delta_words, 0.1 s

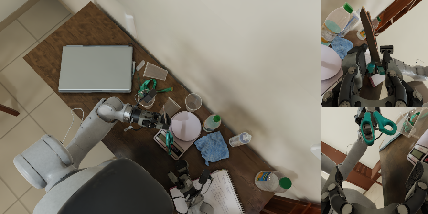R 56 1110 20, -50 -18 85, 38 83 40, 121. L 27 1029 176, 96 -8 -28, -24 -77 -60, 25. Camera 1251, 0 97 24, 100 0 0

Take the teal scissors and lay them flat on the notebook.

R right 0 open 1 L right 1 down 7 near 12 tipnear 2 cw 2 tipright 2 close 11
